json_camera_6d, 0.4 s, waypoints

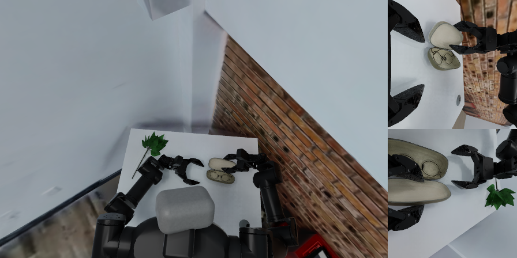R 173 203 1308, -69 15 71, 25 -87 42, 52. L 54 268 1297, 91 36 21, -24 87 -43, 92. Camera 1309, 2 -44 -90
{"right": {"position": [0.173, 0.203, 1.308], "rotation": [-0.678, -0.469, -0.566, 0.249, -0.871, 0.424], "gripper": 0.052}, "left": {"position": [0.054, 0.268, 1.297], "rotation": [0.340, -0.335, -0.879, -0.244, 0.871, -0.427], "gripper": 0.092}}

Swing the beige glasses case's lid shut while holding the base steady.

{"right": {"position": [0.167, 0.211, 1.280], "rotation": [-0.678, -0.468, -0.566, 0.246, -0.871, 0.426], "gripper": 0.052}, "left": {"position": [0.080, 0.277, 1.301], "rotation": [0.343, -0.329, -0.880, -0.249, 0.871, -0.423], "gripper": 0.092}}
